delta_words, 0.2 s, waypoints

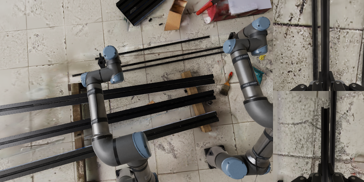R 664 1117 433, 0 100 0, 20 0 -98, 14. L -136 1109 274, 1 100 0, -19 0 98, 14. Camera 1198, 0 100 9, 100 0 0

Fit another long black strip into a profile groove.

R left 8 up 18 near 13 tipaway 0 close 14 L left 9 up 14 near 14 tipaway 0 close 14
